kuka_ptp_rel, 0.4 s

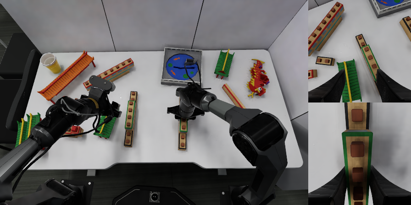R joints 35 114 -70 -1 52 37, 303 -112 52, -1 0 -100, -6 -100 0, 31. L joints -27 74 -50 2 37 -2, 298 167 203, 48 -22 -85, -42 -91 -1, 51. Camera 2 -5 852, 42 2 -91, 1 -100 -2

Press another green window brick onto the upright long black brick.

R: PTP_REL {A1 -0.10, A2 -1.60, A3 -0.38, A4 0.13, A5 -0.38, A6 -0.10}
R: GRIP(51.6)
L: PTP_REL {A1 2.33, A2 3.24, A3 -4.52, A4 -2.84, A5 2.30, A6 6.30}
L: GRIP(51.7)
